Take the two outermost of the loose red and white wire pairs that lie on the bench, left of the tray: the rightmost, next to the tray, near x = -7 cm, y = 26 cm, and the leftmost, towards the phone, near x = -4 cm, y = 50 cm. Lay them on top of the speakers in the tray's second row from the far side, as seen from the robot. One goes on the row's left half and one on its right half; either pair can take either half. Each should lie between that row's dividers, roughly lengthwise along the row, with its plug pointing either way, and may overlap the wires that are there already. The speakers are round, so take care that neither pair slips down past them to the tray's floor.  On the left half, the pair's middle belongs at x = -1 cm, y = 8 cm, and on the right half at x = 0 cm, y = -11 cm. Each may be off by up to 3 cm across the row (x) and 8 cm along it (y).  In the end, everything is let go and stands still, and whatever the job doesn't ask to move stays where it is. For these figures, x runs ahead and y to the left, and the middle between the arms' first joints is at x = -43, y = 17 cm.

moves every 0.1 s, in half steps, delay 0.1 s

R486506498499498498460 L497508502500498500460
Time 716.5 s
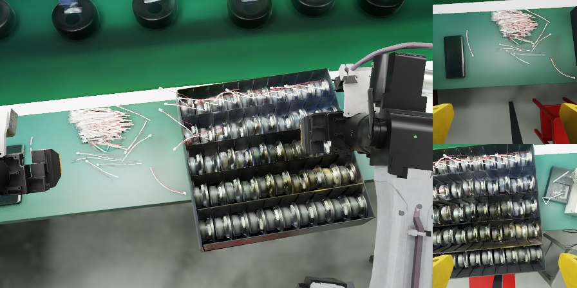C567 R552655320497591542600500508094 L415654304495590543599501511094

R473510497496494498460 L492516506500498500460
R445520495495488496460 L484530512500494500460
R425526492494486495471 L474538516503492500465
R400536487490482493484 L464554518501488502477
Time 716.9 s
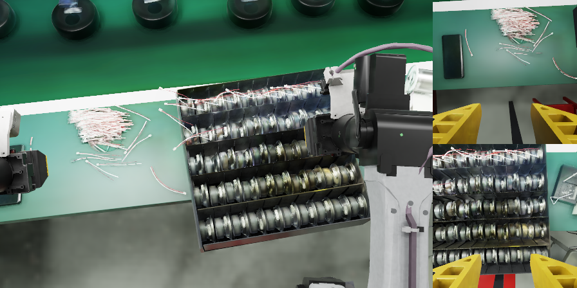C567 R546658320495592539599500515036 L414658306495590542599500512035

R386540485489482491500 L459562519501486502494
R378544486487482489500 L458568520501486502500
R378552491486482488500 L455570520501484502500
R377554492486484488500 L455572520500484500500
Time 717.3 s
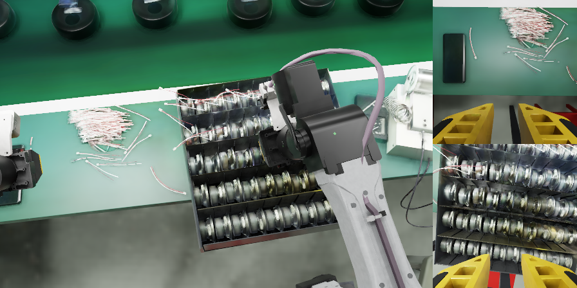C567 R525665317492595530595498532027 L408670310492590543598500518021

R377554492486484488500 L455574520499484498500
R374550491487482489500 L453576521497484500500
R371542494490480490500 L455576522498484501500
R366532497494480495500 L455576522498484501500
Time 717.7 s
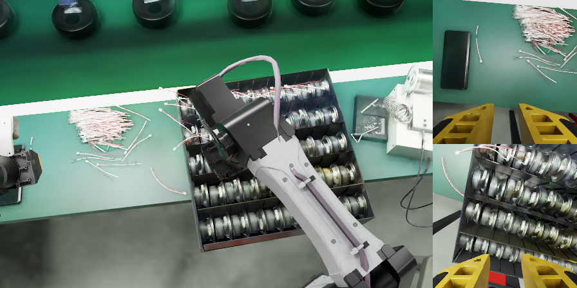C567 R504677313496599517588495547027 L401682314489590543597500525021

R364532498494478495500 L455578520497482500500
R367542496491478494500 L452578519497482500500
R369552495491476494500 L452578519500482500500
R387576492488474494500 L452578519500482500500
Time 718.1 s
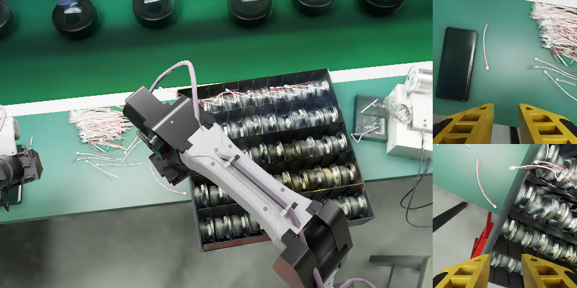C567 R481686313499599510580494560027 L394696319485590542595500532021

R404592492487472495500 L454578518497482500500
R438592495488474496500 L460566513497484500500
R458580500490476500500 L465556510497486500500
R479558498493478500500 L470538506500490500500
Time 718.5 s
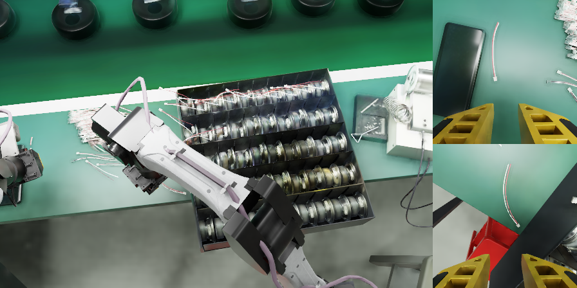C567 R468702313503600502572496569027 L388708323483590540592500539021

R491552494490480497500 L475530506501492502500
R495544493492484496500 L482522503501492502500
R497538495493488497500 L486516500498494501500
R497524495496492498500 L487510499
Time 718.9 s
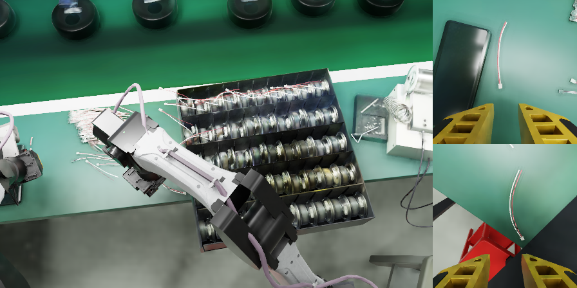C567 R467709313504600500567497574027 L385713324482590539591500542021

R498516497497494500500 L488506501
R498512497 L488500501
R498510497 L488498501
R498508497 L490498503
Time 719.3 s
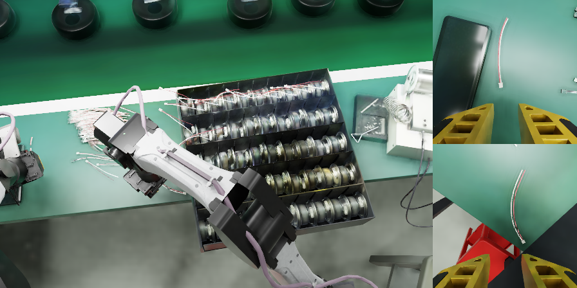C567 R467710313504600500566497575027 L385714324482591538591500542021

R498508497 L490498503
R499506498 L490498503
R500506497 L492498503
R499504498 L495496503
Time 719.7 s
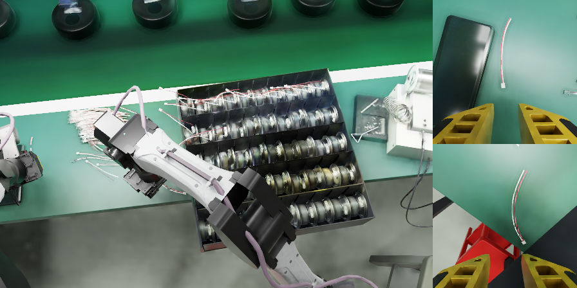C567 R467711313504600499565498576027 L384714324481591538590501543021

L498496504
L498496504
L498496504
L498496504
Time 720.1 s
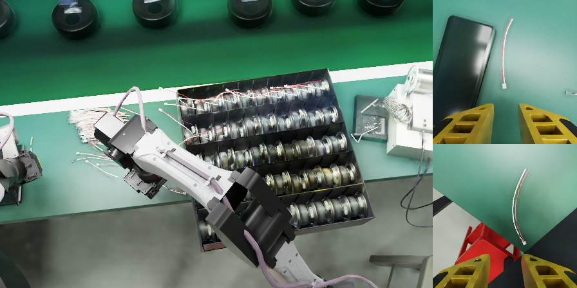C567 R467712313505600499565498576027 L384714324481590538590501544021

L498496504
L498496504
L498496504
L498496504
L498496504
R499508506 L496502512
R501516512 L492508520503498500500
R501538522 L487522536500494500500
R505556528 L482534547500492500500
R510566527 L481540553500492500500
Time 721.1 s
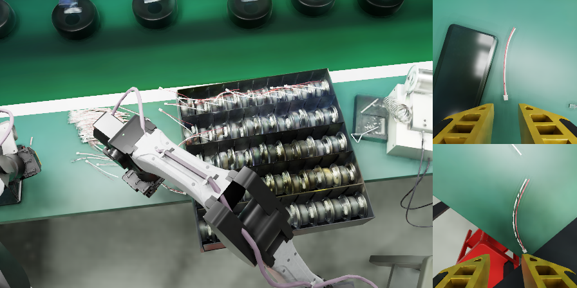C567 R465714315503600500564498577027 L381717328479590539589501545021

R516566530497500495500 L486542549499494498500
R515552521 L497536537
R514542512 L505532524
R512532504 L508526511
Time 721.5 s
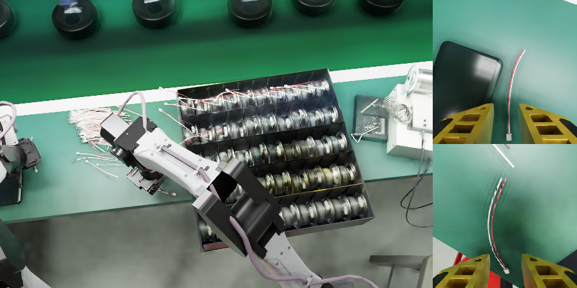C567 R465724318503600500563498577027 L377724334478590538587501549021

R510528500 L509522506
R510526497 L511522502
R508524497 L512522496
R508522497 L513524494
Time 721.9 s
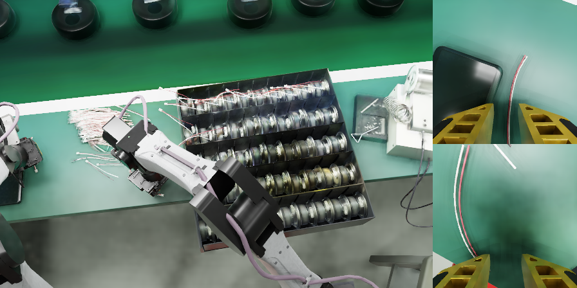C567 R465727318503600500563498578027 L376726336477589539587500550021

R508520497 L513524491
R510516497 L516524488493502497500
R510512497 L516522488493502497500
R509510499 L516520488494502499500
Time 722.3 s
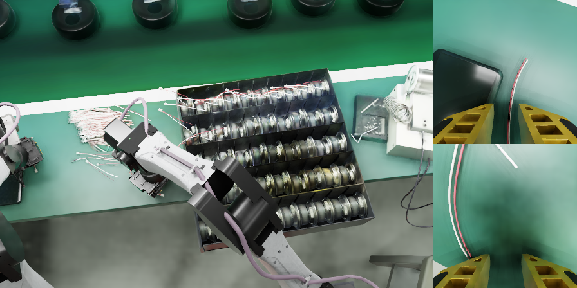C567 R465729318504600500563498578027 L376727337477589539587500550021

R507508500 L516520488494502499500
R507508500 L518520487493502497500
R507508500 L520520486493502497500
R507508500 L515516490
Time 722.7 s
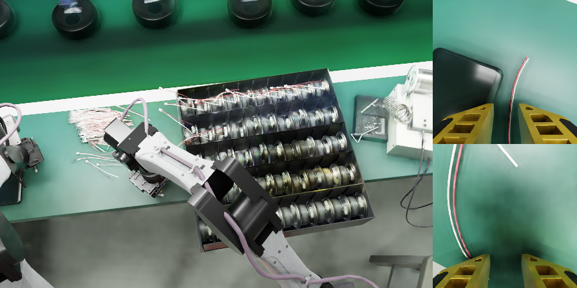C567 R465729318504600499563498578027 L376728336477589539587501549021

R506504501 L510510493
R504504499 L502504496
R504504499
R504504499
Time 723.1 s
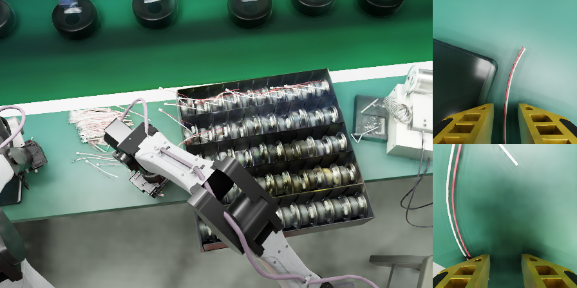C567 R465729318504600499563498578027 L378729335478590537587501549021

R506506498
R504506499
R506504498
R503504498
R503504498
R503504498
R503490498
R503474498
R500464497
R494454499
R456452504503500505500
R426450506506500508500
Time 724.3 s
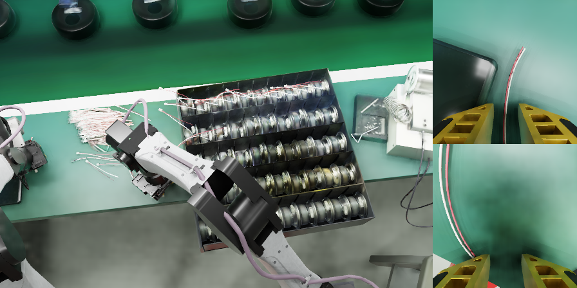C567 R467728316508600496564498577027 L378729335478590537587501549021

R406466505507500510500
R407482493505498507500
R431498493505498507500
R454502498505500507500
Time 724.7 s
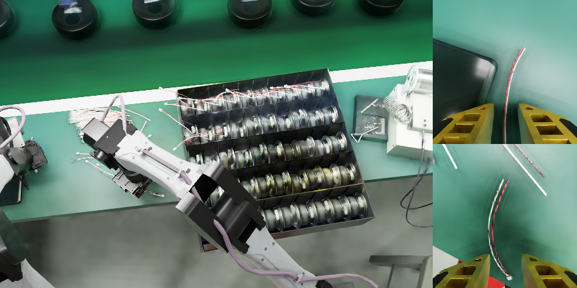C567 R456727316507600497563498577027 L378729335478590537587501549021

R473498504505500507500
R477496509506500508500
R478494511506500508500
R481498511506500508500
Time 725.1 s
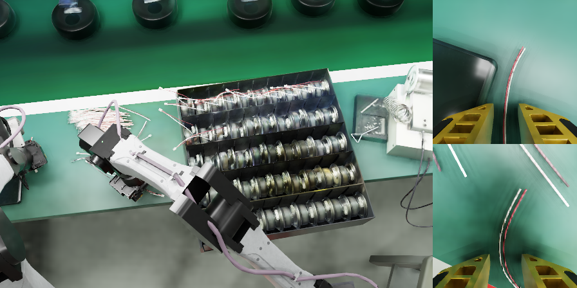C567 R454729316507600497563498577027 L378729335478590537587501549021

R490502507
R492506506
R492504506
R493504505
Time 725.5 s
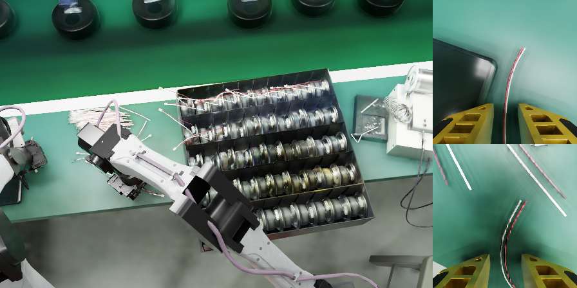C567 R453729316506600498564498577027 L378729335478590537587501549021

R495504503
R495504503
R495504503
R495504503
R495504503
R495504503
R494504502
R494504502
R495504503
R495504503
R495504503
R495504503501500502495 L500500500500500500495
R495504503501500502495 L500500500500500500495
R497504502500500500492 L501500502502500499492
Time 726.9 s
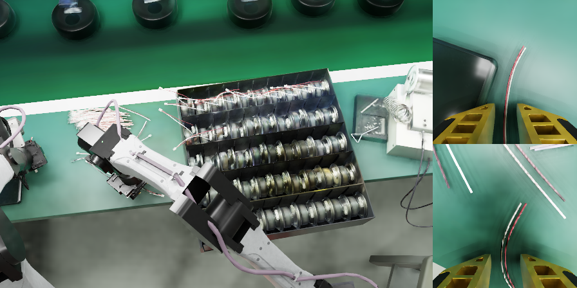C567 R453729317505600499564498577023 L378729335477590537587502549016

R498504501500500500492 L501500502502500499493
R498504501500500500492 L501500502502500499495
R498504501500500500493 L501500502500500500495
R498504501500500500494 L501500502500500500495
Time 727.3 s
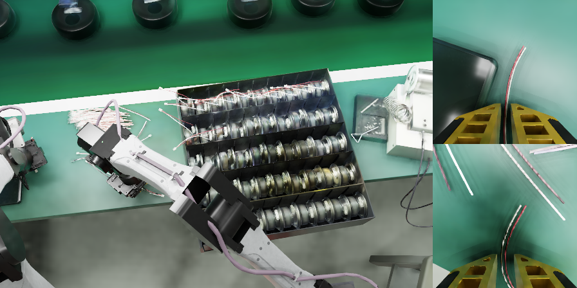C567 R453729317504600499564498577012 L378729335478590537587501549006

R500504500499500498495
R499504498499500498495
R500504500
R500504500 L500500500500500500506
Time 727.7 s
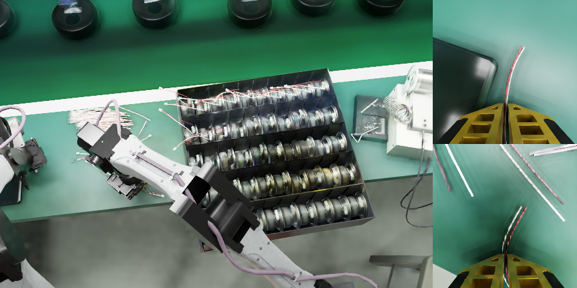C567 R452729317504600499564498577002 L378729335477590537587502549003

R498504501
R498504501
R497494502 L500488500
R500482500 L500478500
R497458500 L498454501
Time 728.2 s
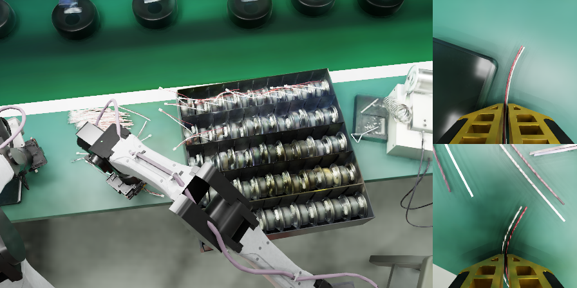C567 R452729317505600498564498577002 L378729335477590537587502549003

R497434502 L498428504
R492422506503500505500 L494414512507500503500
R481418511506500513500 L487404524512500506500
R483436510506500513500 L481410533517500510500
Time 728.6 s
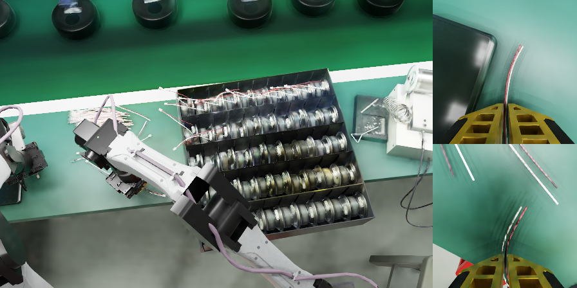C567 R454725316509600496564498577002 L380727331482594530587501549003

R489452508507500510500 L480422534519500509500
R490456507506500508500 L482436530516500508500
R490458507506500508500 L485440528516500508500
R489458508507500510500 L485442528514500510500
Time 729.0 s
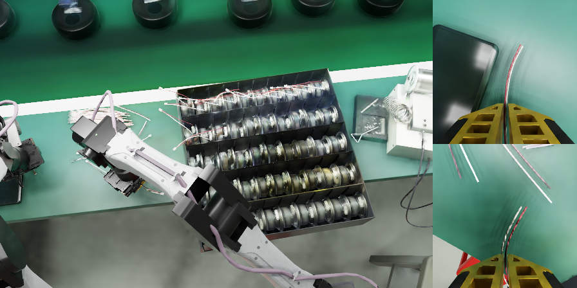C567 R453723316508600496564498577002 L380724332481593531587501549003

R489460508507500510500 L484442526514500510500
R490462507506500508500 L485448523513500508500
R490464507506500508500 L493466515508502504500
R493468505505498507500 L496488505
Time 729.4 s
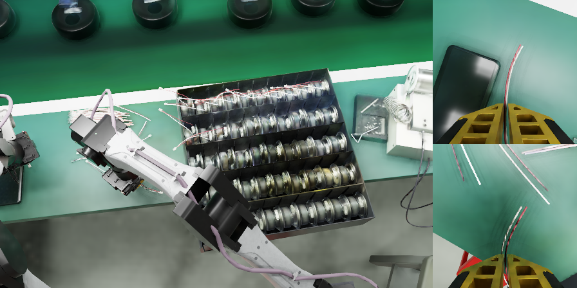C567 R452722317507600497564498577002 L378718335478590537587501549003

R498474501
R498478501 L502504499
R500486500
hold
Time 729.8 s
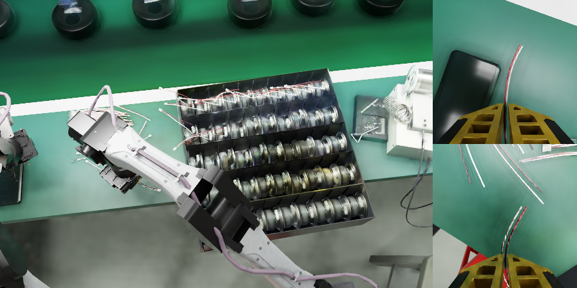C567 R452718317504600499564498577002 L378716335478590537587501549003

R502504499
R502504499
R502504499
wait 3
R502504499
hold
hold
R504492499 L510496500500504500500
R504480499 L522490499500508500500
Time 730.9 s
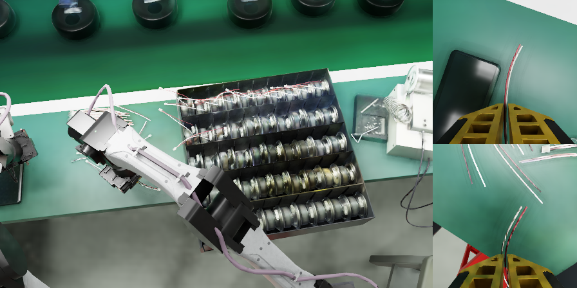C567 R452718317504600499563498577002 L378717335478590537587502549003

R510454500 L546476502500518500500
R506428508 L569462505502528499500
R516406516508520511500 L596444508504540499500
R525392521513538518500 L612436506504548499500
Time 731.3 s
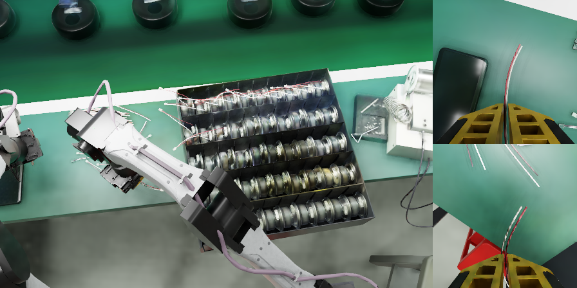C567 R454711316507600497563498578002 L384713336481591537591502541003

R562408532506560508500 L623438504504554499500
R592434540496576498500 L627442503503556498500
R608482549493584493500 L628446505503556498500
R609510553494586495500 L628446508503556498500
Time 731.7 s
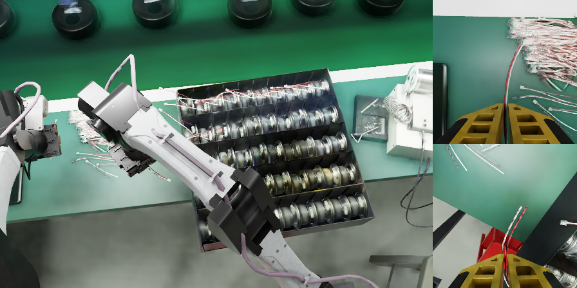C567 R464695320502600499581499559002 L403704336492591541599502515003

R611516546496586498500 L631448515506556498500
R608510546500584500500 L632450517509554499500
R610508545500584500500 L635462515508554497500
R610510545500586500500 L634470513505554497500
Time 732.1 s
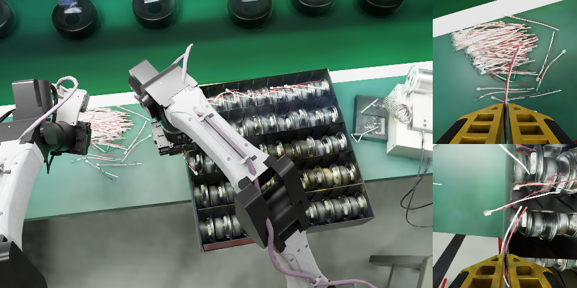C567 R482697328503600496598498520002 L424698338504591541599502485003

R610516545499586498500 L634476513505554497500
R610516545497586500500 L635482515505554497500
R608516546499584498500 L636496512500554497500
R608514546500584500500 L636506509496554498500
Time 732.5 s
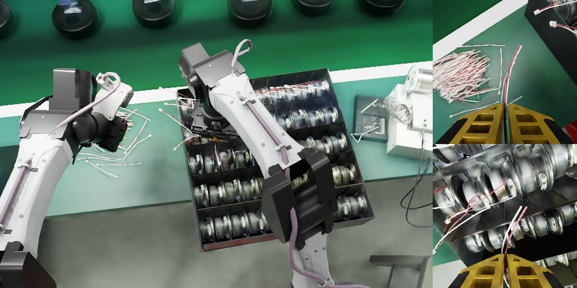C567 R500698336501600495597498477002 L445692341516590541591503458003

R608514546500584500500 L636510509495554496500
R610514545499584498500 L637508511497554495500
R610516545499584498500 L635514515498554497500
R608518546499584498500 L635522517498554497500
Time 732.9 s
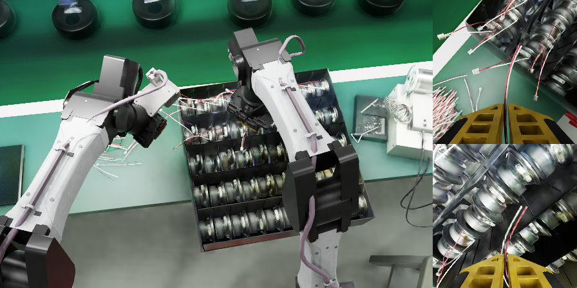C567 R518699344499600495579498438002 L467691344527590534575502434003

R607522551499584498500 L632538520498554497500
R606526557499584498500 L628550522496554498500
R593532549496574501500 L609552519495548496500
R578534541494564499500 L592548516497542495500
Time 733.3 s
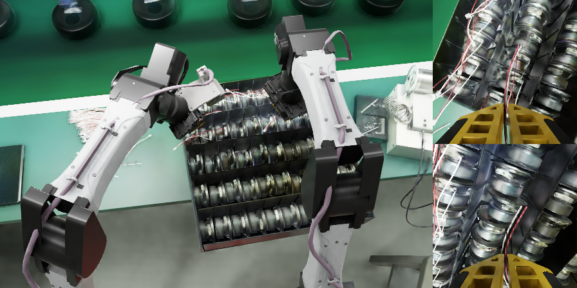C567 R536699353497600499547500412002 L488695349535590525554502416003

R556530531494548499500 L566536510497532495500
R542528524494538499500 L553528506498526497500
R530526518494530499500 L543524502498520497500
R525528514493524500500 L537524501496516498500
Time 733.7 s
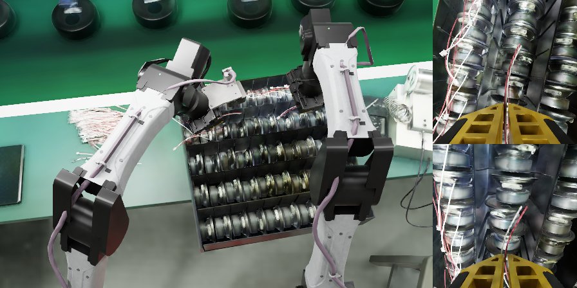C567 R545700358497600500525501403002 L498699352539590520540503409003

R517528510493518500500 L527524496493512497500
R513528508494512499500 L518522494495508496500
R507526507494508499500 L514522492495506496500
R506526505494508499500 L513520491493504497500
